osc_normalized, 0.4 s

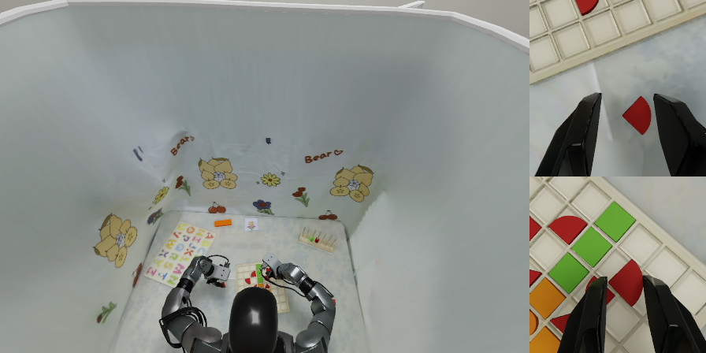R 315 -34 33, 29 46 -84, 77 -63 -8, 24. L 261 162 37, -13 -52 -84, -97 26 -1, 37. Camera -47 -3 1096, 66 1 -75, 3 -100 2

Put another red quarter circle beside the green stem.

[-0.008, 0.040, -0.028, -0.001, 0.010, 0.063, 0.56, -0.009, 0.052, -0.014, -0.037, 0.013, 0.040, 0.08]
